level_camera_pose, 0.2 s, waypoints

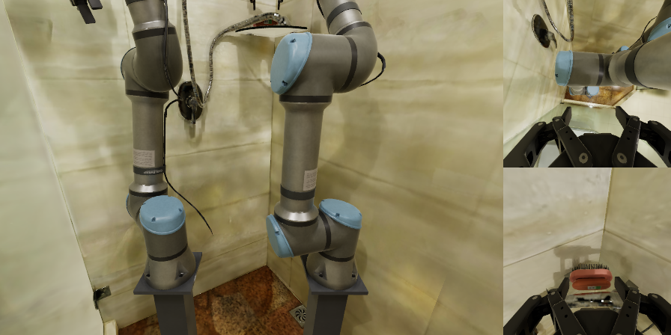R 56 -266 1052, 5 56 83, 100 0 -6, 88. L -354 -133 604, 28 96 7, 66 -15 -74, 88. Camera 1112, 0 35 94, 100 -1 0
R514434513505556583600500494088 L411467401528596507566485426088

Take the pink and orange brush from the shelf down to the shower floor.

R514436514504559581600501494088 L412466401529596506566485426088
